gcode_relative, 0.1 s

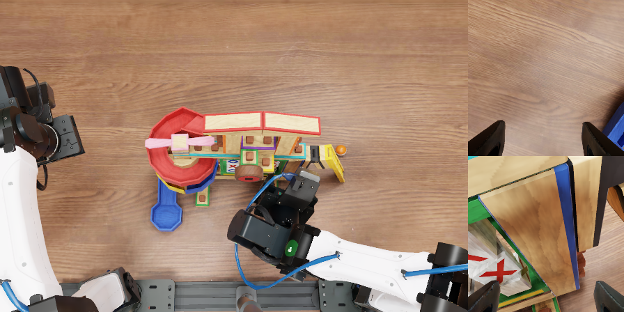R 230 -82 110, 84 -15 -51, -29 -93 -21, 65. L 273 345 221, 29 8 -95, 31 -95 1, 53. Camera 26 42 910, 31 -2 -95, -1 -100 2

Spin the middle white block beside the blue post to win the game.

T1 G91 G1 X0.0 Y0.0 Z0.0 A0.0 B0.0 C0.0 S65.1
T2 G91 G1 X0.0 Y0.0 Z0.0 A0.0 B0.0 C0.0 S53.2
